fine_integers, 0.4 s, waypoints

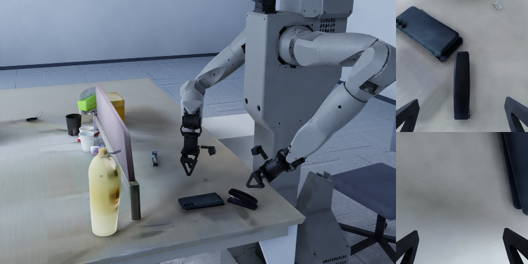R 450 69 94, 5 5 -100, 45 89 7, 89. L 271 303 120, 42 -60 -68, -82 -57 0, 89. Camera 1019 1694 887, -33 -88 -34, -94 35 0
44959,6895,9359,7219,30146,1008,8853,27137,30327,12036,22868,-11876,10026,8866

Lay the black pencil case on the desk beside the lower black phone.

43629,20070,8598,470,30126,-67,9000,27396,30388,12162,22862,-11895,10162,9000
